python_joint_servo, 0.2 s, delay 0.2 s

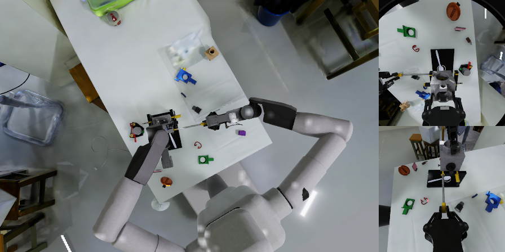R joints 68 76 -93 -113 54 19 28, 378 -137 127, 26 66 -71, 93 -37 -1, 13. L joints -109 22 114 -86 18 -45 -55, 477 40 209, 23 -8 -97, 37 93 1, 60. Camera 352 -34 1318, 5 -2 -100, -55 -84 -1
right.servo_j([1.180, 1.323, -1.628, -1.968, 0.942, 0.326, 0.486])
right.gripper.move(0.013)
left.servo_j([-1.897, 0.386, 1.983, -1.499, 0.309, -0.790, -0.953])
left.gripper.move(0.060)

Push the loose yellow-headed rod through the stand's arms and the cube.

right.servo_j([1.183, 1.290, -1.624, -1.965, 0.954, 0.346, 0.465])
right.gripper.move(0.000)
left.servo_j([-1.897, 0.386, 1.983, -1.497, 0.309, -0.790, -0.953])
left.gripper.move(0.059)
